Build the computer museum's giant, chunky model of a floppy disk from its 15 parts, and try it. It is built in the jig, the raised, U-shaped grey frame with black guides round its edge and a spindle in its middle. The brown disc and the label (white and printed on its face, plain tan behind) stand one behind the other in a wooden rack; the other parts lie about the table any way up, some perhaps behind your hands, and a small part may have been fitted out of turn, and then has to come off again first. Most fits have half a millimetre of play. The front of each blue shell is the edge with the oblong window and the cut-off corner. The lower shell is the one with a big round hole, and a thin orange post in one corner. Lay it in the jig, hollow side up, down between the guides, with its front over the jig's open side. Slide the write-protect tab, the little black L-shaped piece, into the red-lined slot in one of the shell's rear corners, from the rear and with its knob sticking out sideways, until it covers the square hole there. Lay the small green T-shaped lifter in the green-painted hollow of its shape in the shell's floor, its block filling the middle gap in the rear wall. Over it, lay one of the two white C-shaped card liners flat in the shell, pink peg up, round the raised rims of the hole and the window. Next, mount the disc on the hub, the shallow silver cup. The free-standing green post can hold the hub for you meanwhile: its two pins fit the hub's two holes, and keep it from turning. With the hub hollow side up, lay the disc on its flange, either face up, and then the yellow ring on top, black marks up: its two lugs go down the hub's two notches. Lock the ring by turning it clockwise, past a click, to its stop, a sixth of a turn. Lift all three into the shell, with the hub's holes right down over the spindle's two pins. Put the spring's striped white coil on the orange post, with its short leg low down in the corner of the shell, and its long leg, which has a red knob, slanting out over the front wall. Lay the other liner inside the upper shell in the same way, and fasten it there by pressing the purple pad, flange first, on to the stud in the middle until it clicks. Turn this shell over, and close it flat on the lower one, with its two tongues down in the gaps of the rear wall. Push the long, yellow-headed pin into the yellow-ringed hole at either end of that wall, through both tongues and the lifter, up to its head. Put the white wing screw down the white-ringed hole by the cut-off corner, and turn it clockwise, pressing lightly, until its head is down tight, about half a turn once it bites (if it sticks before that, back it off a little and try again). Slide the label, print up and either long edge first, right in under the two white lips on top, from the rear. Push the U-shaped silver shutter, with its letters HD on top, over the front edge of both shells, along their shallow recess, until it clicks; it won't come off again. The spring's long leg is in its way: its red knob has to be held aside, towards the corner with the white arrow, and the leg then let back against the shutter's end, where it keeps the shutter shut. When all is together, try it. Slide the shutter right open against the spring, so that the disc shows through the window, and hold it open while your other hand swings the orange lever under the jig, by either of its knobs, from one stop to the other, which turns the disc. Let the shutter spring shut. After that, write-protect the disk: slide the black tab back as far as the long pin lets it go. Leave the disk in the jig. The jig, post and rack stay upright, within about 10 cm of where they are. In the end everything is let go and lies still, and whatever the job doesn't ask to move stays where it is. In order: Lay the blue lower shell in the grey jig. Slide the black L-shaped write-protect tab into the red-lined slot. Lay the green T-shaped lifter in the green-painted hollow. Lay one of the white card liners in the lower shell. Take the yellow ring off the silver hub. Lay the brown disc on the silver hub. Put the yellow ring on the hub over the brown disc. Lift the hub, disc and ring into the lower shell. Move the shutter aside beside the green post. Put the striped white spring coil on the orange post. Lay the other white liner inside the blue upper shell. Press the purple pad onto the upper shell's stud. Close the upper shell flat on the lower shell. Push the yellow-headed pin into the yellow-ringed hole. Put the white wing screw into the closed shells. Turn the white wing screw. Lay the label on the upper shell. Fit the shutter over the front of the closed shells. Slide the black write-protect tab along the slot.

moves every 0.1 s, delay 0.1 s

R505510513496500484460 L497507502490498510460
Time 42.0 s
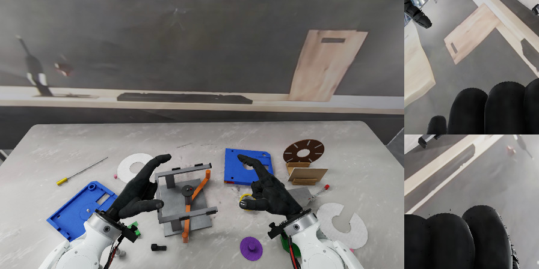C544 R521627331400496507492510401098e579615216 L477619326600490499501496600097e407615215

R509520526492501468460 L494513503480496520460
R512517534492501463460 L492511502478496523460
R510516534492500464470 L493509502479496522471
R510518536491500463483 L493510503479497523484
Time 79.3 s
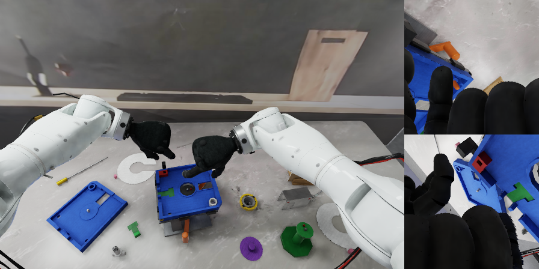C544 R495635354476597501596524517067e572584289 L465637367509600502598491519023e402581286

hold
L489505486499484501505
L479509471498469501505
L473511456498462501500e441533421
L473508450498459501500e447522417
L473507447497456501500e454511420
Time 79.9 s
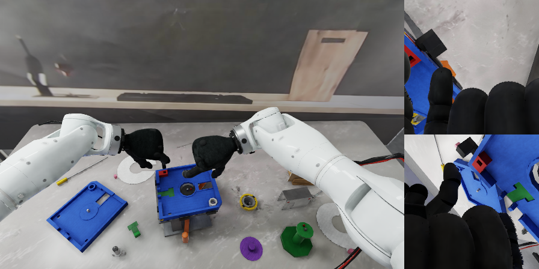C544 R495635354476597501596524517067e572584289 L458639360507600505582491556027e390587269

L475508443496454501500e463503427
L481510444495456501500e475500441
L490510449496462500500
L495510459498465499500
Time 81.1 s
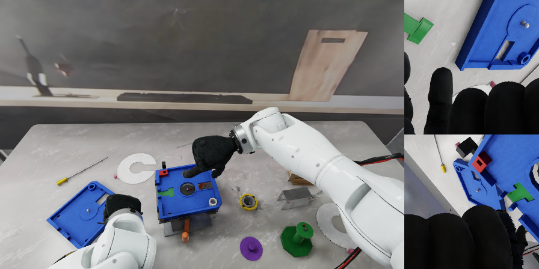C544 R495635354476597501596524517067e572584289 L446661322499600502443498582027e398611239

L502514494498497499500
hold
hold
hold
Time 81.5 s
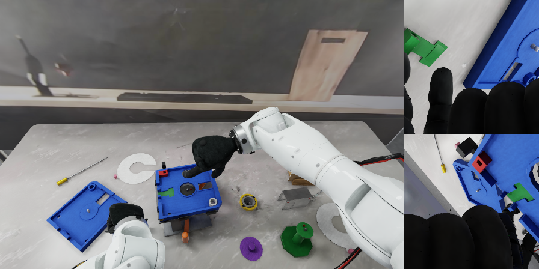C544 R495635354476597501596524517067e572584289 L447665320500600500441500581027e404615235

hold
L501509501
L501516501
L501515499e514508487
L501513498e516508485
L500512498
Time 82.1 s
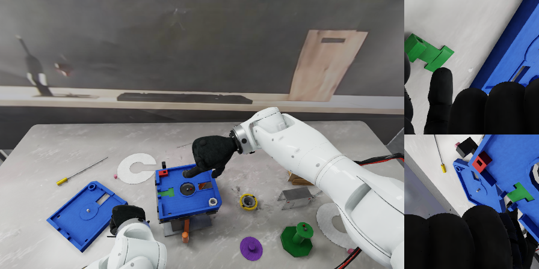C544 R495635354476597501596524517067e572584289 L447670321500600501441499581027e407617234

L499511499
L500509500
L500506499e509504493
L502504500500500500491e511505493
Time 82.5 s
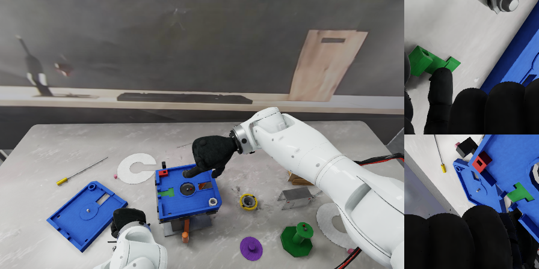C544 R495635354476597501596524517067e572584289 L447673321500600500441500581027e409618231

L503504501500499500491
L504503503500499500487
L504503504500500500492
L503501503500500500487
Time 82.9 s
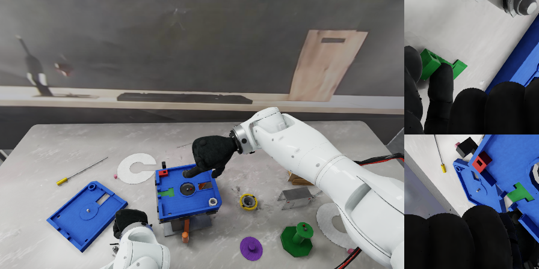C544 R495635354476597501596524517067e572584289 L448675321500600500440500580011e412619230

L502500501500500500490e504502498
hold
hold
hold
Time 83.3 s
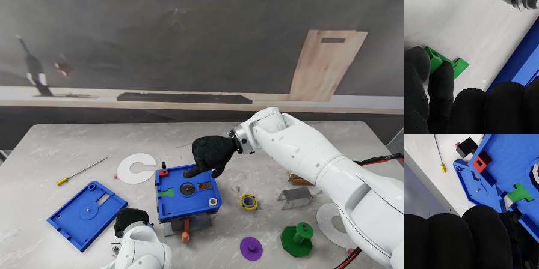C544 R495635354476597501596524517067e572583289 L448675322500600500440500580007e413620230

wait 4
R498492498509489494500 L500486500
R495484496518479488500 L500473500
R490474495522474486500 L504458505501514500497
R490474494522473485500 L507449510501528500497
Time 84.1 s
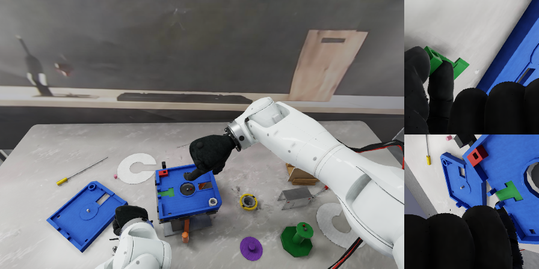C544 R494630353487598516591505541067e571576293 L450667321500600499447501585007e409617231

R490475494522472485500 L506446514502535500497
R490475494522472486500e493457513 L507448516502536500497e458473510
R491475494522473486500e494454511 L506454516502536501497e463472512
R494476495522473484500 L506459517502535501497
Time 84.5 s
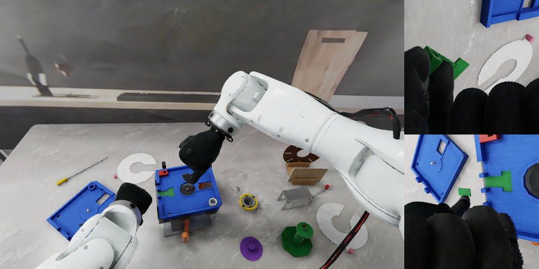C544 R491621351495590543567471569067e568562297 L455648326501600498497502600007e393608235

R493476493522473484500 L504467517502535501497
R491476492522473485500 L504471518502535501497
R491477492521473486500e490453501 L503480518502535502497
R491478493521473485500e488449498 L504485519502535501497
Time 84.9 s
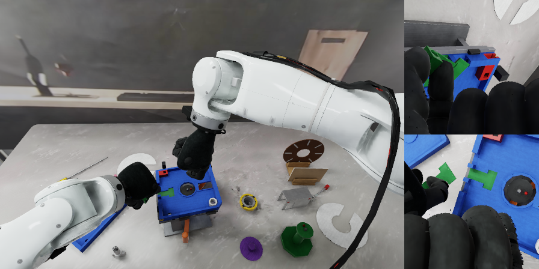C544 R488613349493577564534442574067e566550299 L459638330500600499543501590007e384599242

R498486498514484490500 L504495518500535501497
R500495498504495496500 L505500517500535501497
L506508517500535500497
Re496484497 L508513516499535500497
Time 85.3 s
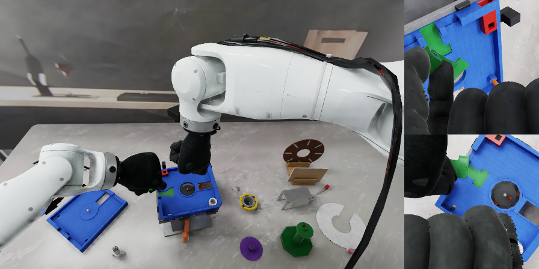C544 R487608347488567573514428568067e563538299 L462636337500600501587500550007e385593256

Re495481497 L506522512498527501497e510480543
R503499503 L505528510498521501497e508478538
L498521506499511502497
L498508502
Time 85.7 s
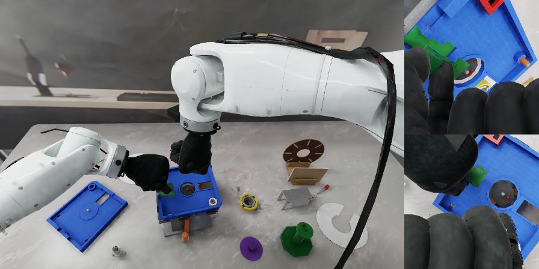C544 R487608347488567573513428568067e562535298 L464645340499600500598501522007e389589268

hold
hold
hold
hold
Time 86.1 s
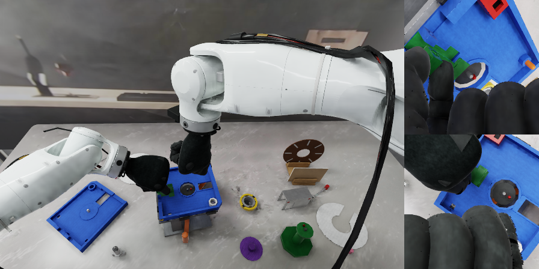C544 R487608347489567573514428568067e562534298 L464645340499600500598501522007e389588269

hold
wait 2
L500502500500499501497
L501504500499499502497
L501502499
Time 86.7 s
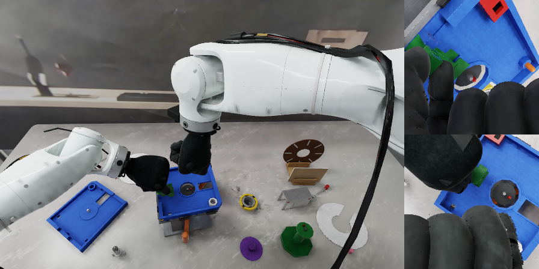C544 R487608347489567573514428568067e562534298 L464646341497600500597503523007e389588270

Le499495503
Le498495502
hold
hold
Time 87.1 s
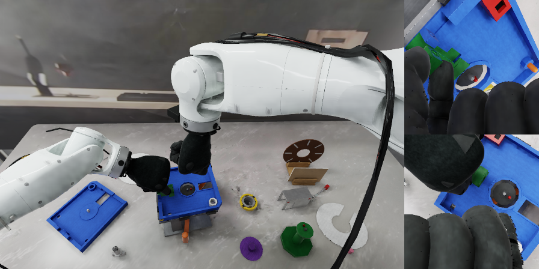C544 R487608347489567573514428568067e562534298 L464646340498600499597503522007e389587270

hold
L502500500
L503500499
L502500499
